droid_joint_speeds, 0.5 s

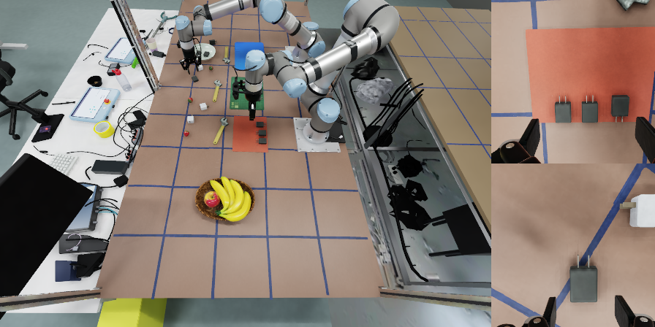R joints 101 -37 51 -105 -90 70, 779 -82 71, 0 0 -100, -85 -52 0, 58. L joints -68 -77 -122 -72 90 22, 394 391 200, 0 0 -100, 0 -100 0, 89. Camera 438 1133 1019, -2 -48 -88, -100 -1 3

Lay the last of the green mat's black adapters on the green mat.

[0.00, 0.03, 0.07, -0.10, 0.00, 0.00, 0.34, 0.00, 0.00, 0.00, 0.00, 0.00, 0.00, 0.00]
